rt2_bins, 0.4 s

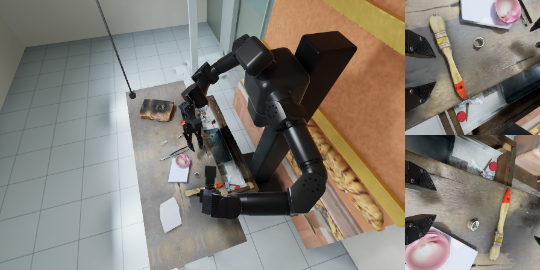R 353 82 74, -11 52 -85, 95 30 6, 38. L 338 361 97, -11 -41 -91, -97 26 0, 38. Camera 433 690 1074, -11 -57 -82, -98 19 0

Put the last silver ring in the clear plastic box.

0 146 189 128 147 143 94 161 128 128 128 128 128 128 161
